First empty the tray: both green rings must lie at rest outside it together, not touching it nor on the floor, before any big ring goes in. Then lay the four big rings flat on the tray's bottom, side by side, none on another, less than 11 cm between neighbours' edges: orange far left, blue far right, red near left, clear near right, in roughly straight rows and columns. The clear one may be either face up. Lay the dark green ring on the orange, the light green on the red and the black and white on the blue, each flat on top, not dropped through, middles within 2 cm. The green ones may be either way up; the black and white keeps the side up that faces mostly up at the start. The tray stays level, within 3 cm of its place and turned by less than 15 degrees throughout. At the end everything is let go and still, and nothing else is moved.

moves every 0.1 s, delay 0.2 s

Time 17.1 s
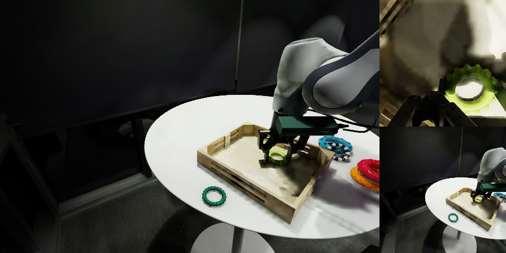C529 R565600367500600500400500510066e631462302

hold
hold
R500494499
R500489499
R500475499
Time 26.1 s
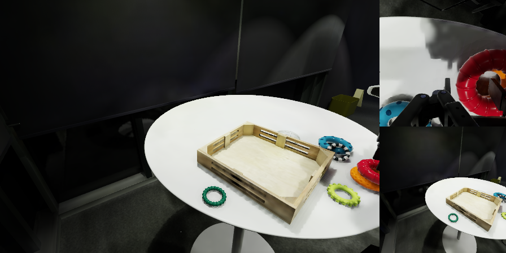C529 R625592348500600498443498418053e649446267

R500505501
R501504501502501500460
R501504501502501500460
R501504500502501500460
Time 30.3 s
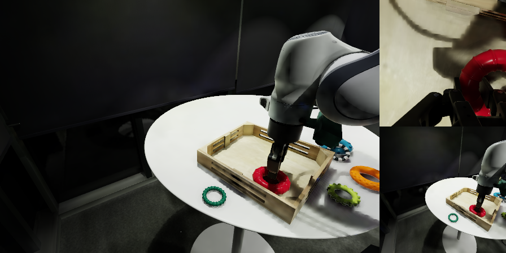C529 R554597348499600499442499419030e629458294

R494500505
R494500505
R494500505
R494500505
R494500505
R495500504
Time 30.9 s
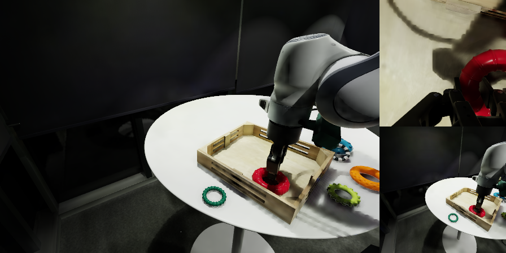C529 R554597348499600500442499419030e629458294

R497500503
hold
hold
hold
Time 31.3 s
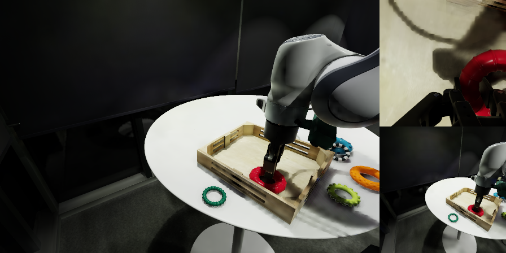C529 R552597349499600500442500419030e628459295

R502499499
R502499499
R502499499
R502499499
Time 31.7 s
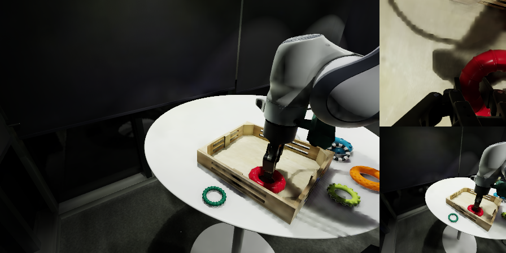C529 R552597349499600500442500419030e628459295

R502499499
R501499499
hold
R501500499500500500516
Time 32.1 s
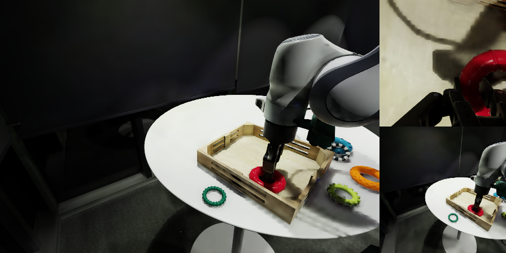C529 R552597349500600500442500419030e628459295

R501500499500500500516
R501495499500500500516
R500489499500500500509
R500475499
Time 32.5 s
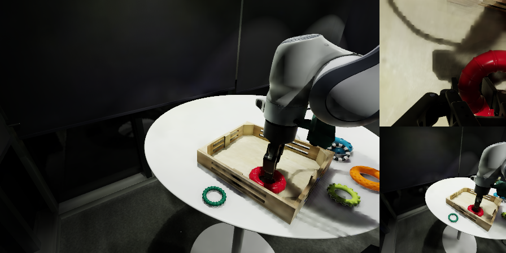C529 R552597349500600500442500419041e628459295

R500461500
R508454499
R516453498
R537464497
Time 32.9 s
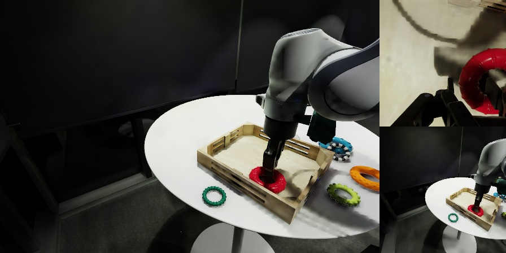C529 R552593350501600500441500419046e629458293

R555476496
R576488494
R589494492
R595496492
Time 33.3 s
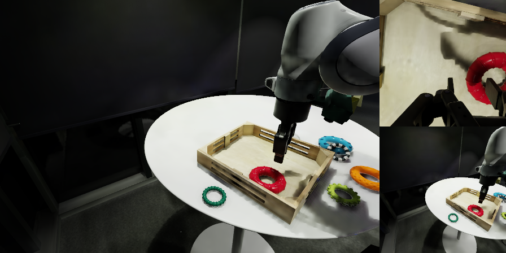C529 R560584351501600499441500420046e634453285

R597496493503498502500
R595495493504498503500
R592495493504498503500
R583495494504498503500
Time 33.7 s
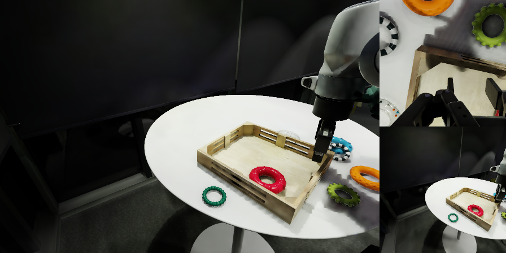C529 R586585351502600496441498419046e641448276

R575495495504498502500
R561496495504498502500
R550496496504498502500
R535497496504499502500
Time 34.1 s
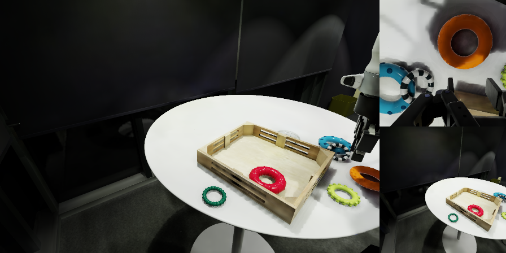C529 R611584350502600496441498419046e647446267

R524497497504499502500
R514497498504498502500
R508498499504498502500
R505498500504498502500
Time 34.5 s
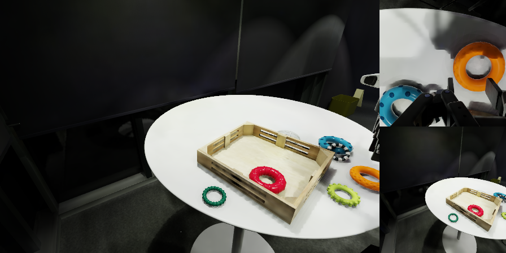C529 R621584349502600497441498420046e649445263

R505498500503499502500
R505498500503499502500
R505498500503499502500
R504498500503499502500
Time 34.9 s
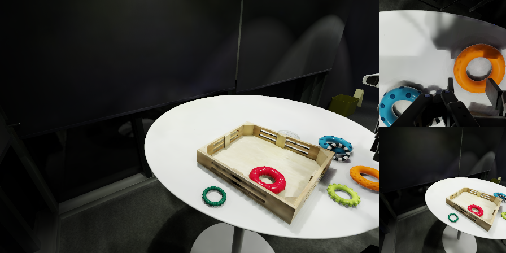C529 R622584349502600497441499419046e649445262

R503498499
R501498499
hold
hold
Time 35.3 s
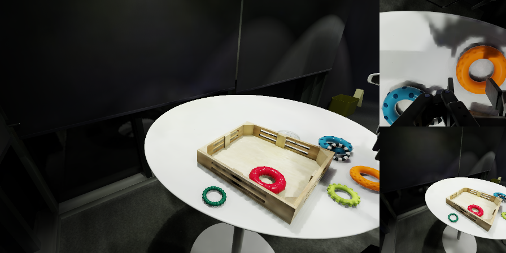C529 R623584349500600500442500419046e649445260

R498501501
R498501501
hold
hold
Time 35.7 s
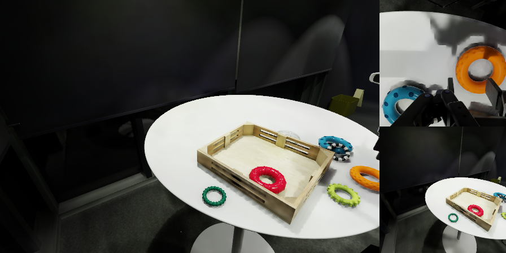C529 R623583349500600500442500419046e649445259

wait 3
R499507501
R499512502
R499524502
R499534502
R500538501
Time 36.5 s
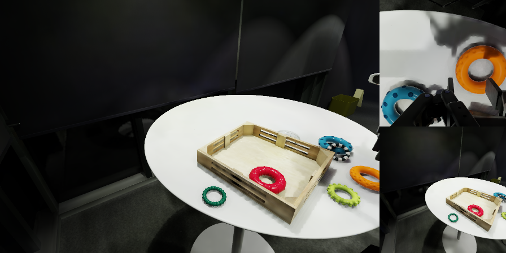C529 R623584349499600500442500418046e649445261

R500537500
R500531500
R500524501
R500517501
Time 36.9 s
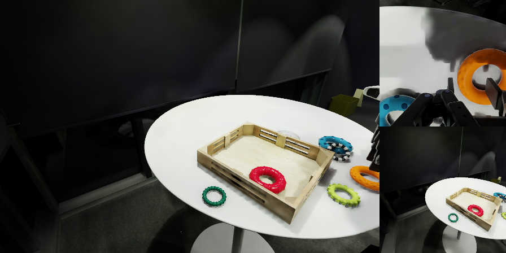C529 R622593349498600500442499418046e648446269

R500512502
R501507502
R501505502
R501503502
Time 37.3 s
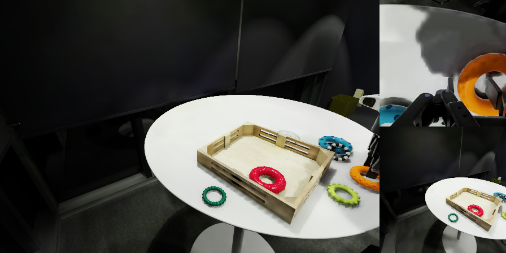C529 R622599349498600500442499418046e648447275

R501502502
R501501502500501498460
R501501502500501498460
R500501502500501499460
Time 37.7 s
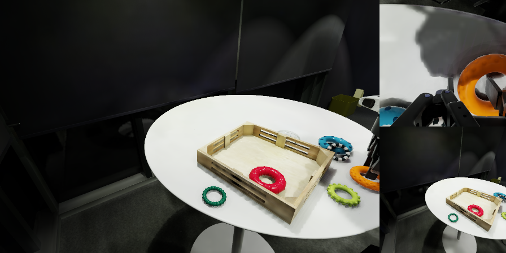C529 R622599349499600500442499418044e648448276

R500501502500500499467
R500501502500500500473
R500501502500500500473
R500501501500500500473
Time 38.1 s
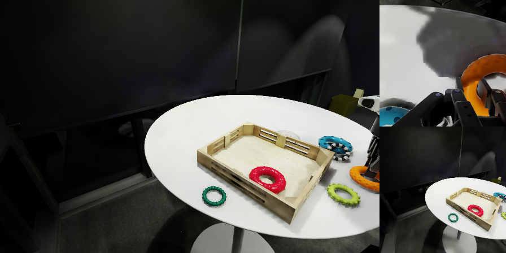C529 R622599349500600500442500419026e648448276

hold
R501495500
R501489500
R500473500
R500457499
R499447497
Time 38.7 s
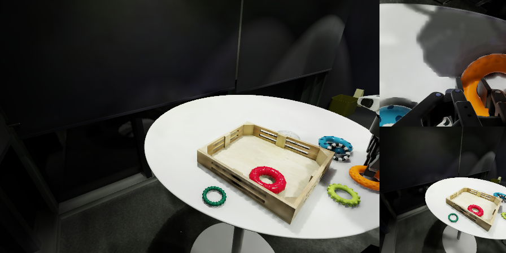C529 R622599350500600500442500419026e648448276

R497442495
R485452495
R474463496
R453477501
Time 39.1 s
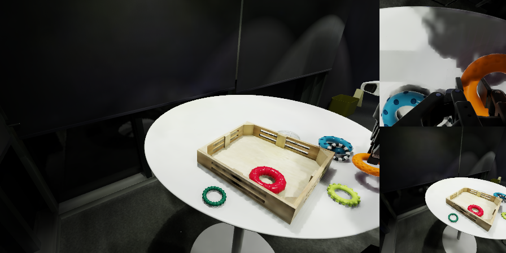C529 R623588352501600500440501420026e648446268

R436487506
R419493512
R408498516497500501490
R404501520496500500490
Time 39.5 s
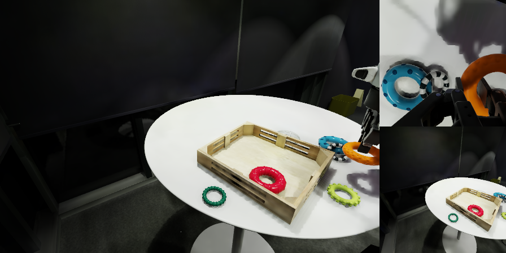C529 R612581354501600503442503419026e647446265

R403503523496500500490
R403503525496500500490
R403503526497500500490
R403503525497500500490
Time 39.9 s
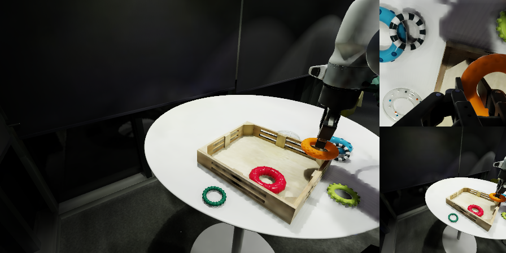C529 R585580360500600503442502419026e641449277

R402502525497500499490
R408507523497500499490
R414512521497500499490
R432522517
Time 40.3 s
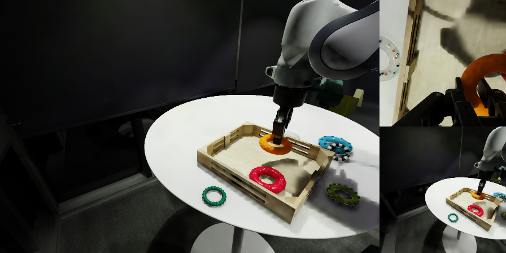C529 R558581367499600502442501419026e633457292

R447530513
R466531509
R478529505
R487521502
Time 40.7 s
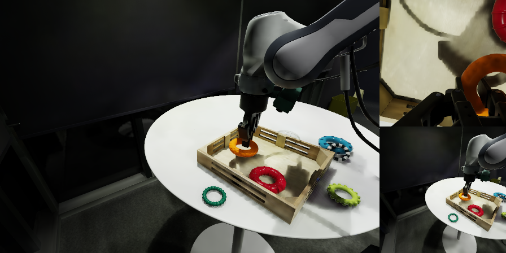C529 R540588372499600501442500419026e623467304

R490514500
R491507499
R491504498
R491501497
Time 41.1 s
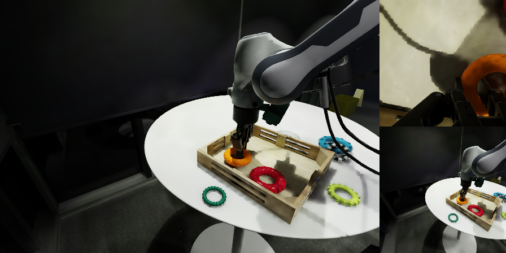C529 R538597374500600499441499419026e619474309

R492499497
R492499496
R492499496
R492499496
R492499496
R493499496
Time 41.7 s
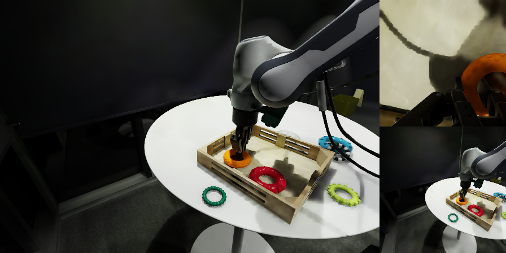C529 R537599374500600499441499419026e618475309

R495499497
R498499498
hold
hold
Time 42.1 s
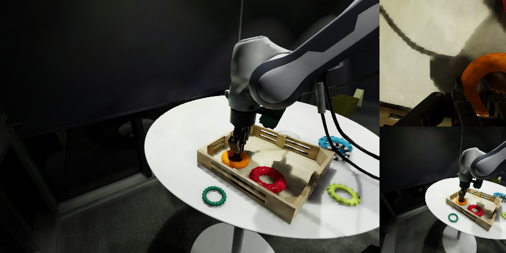C529 R535599373500600500442500418026e617475308

hold
R501500500500501500516
R501500500500500500516
R501494500500500500516
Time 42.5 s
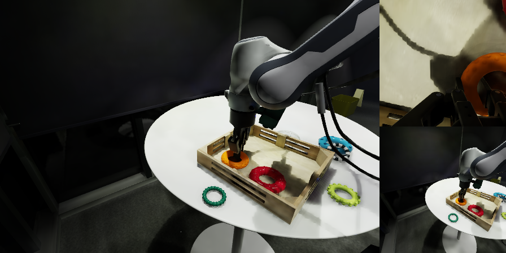C529 R535599373500600500442500418026e617475308

R500487500500500500509
R500472499
R501458498
R511452501
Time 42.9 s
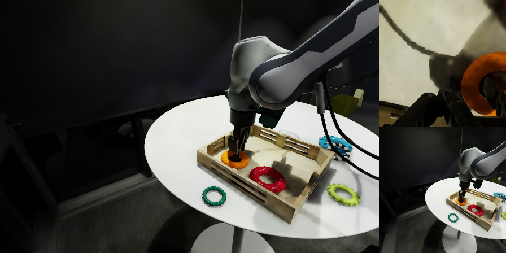C529 R535599373500600500442500419041e617475308

R520451502498497499500
R539462511498495499508
R554475519498493499508
R572487528497492499505
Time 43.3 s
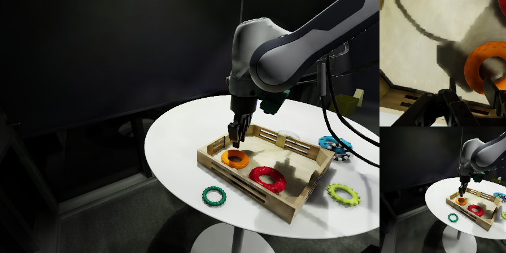C529 R536588377499600502441501419043e620471306

R584495531497490499500
R588497532497490499500
R588497532498489500500
R578496528499490500500
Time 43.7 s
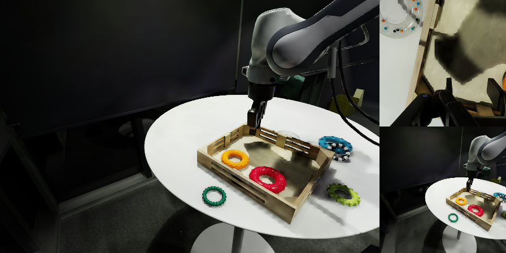C529 R555584389500600501445501417049e627468307

R569495524499490501500
R555494517500491501500
R545494513500492501500
R531494506500493501500
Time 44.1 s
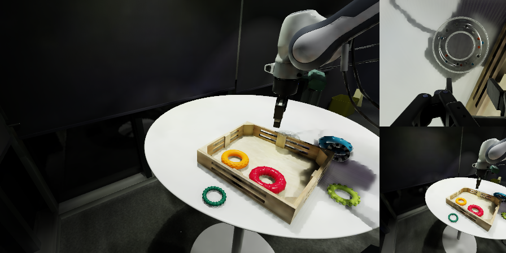C529 R578585401501600500451500413049e636468310

R521494501500494501500
R511494496500495501500
R505494494500496501500
R502494492500497501500
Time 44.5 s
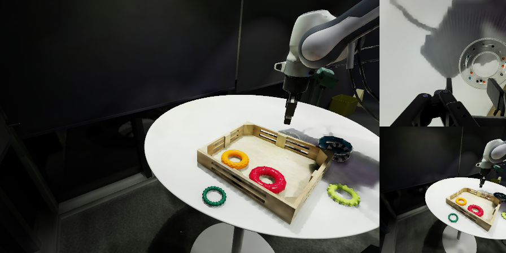C529 R588585406501600500454500411049e639468311

R502494492500497501500
R502494492500497501500
R502494492500497501500
R503494492
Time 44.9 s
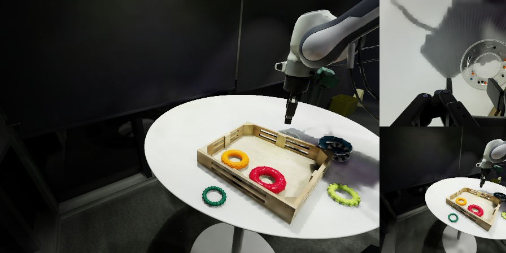C529 R589585406501600500455500411049e640467311

R503495493
R502497495
R501499498
hold
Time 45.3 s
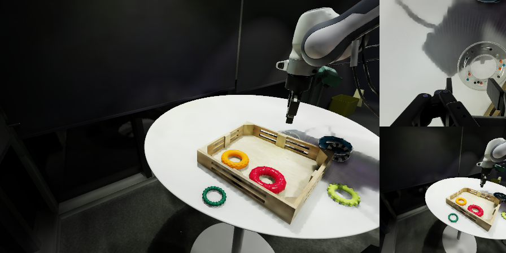C529 R589584405500600500457500410049e640466309

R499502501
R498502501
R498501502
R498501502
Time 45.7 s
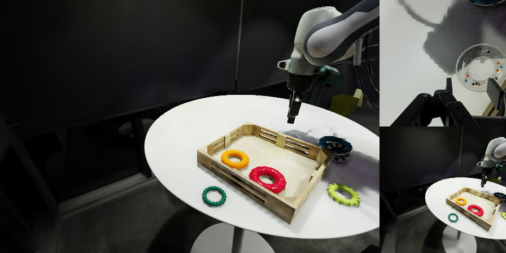C529 R590583404500600500457500410049e640465309

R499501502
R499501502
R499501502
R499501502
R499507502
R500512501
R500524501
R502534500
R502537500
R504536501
